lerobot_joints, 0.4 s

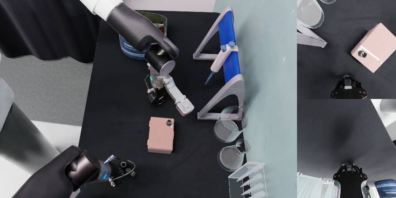R joints 95 37 -126 -100 -71 -35 19, 413 -110 35, 21 21 -95, -70 71 0, 15. L joints -80 22 105 -54 -61 62 -28, 519 180 19, 4 -2 -100, -73 -69 -1, 20. Camera 533 -286 888, -6 48 -88, 99 12 0
{"right_j1.pos": 94.6, "right_j2.pos": 37.5, "right_j3.pos": -125.8, "right_j4.pos": -99.6, "right_j5.pos": -71.1, "right_j6.pos": -35.1, "right_j7.pos": 18.9, "right_grip.pos": 22, "left_j1.pos": -79.9, "left_j2.pos": 21.5, "left_j3.pos": 104.8, "left_j4.pos": -53.6, "left_j5.pos": -61.4, "left_j6.pos": 62.5, "left_j7.pos": -28.2, "left_grip.pos": 29}

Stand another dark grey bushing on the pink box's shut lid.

{"right_j1.pos": 95.4, "right_j2.pos": 37.9, "right_j3.pos": -125.5, "right_j4.pos": -100.2, "right_j5.pos": -70.8, "right_j6.pos": -35.4, "right_j7.pos": 19.1, "right_grip.pos": 0, "left_j1.pos": -76.2, "left_j2.pos": 24.3, "left_j3.pos": 97.9, "left_j4.pos": -55.7, "left_j5.pos": -77.6, "left_j6.pos": 67.7, "left_j7.pos": -8.4, "left_grip.pos": 19}
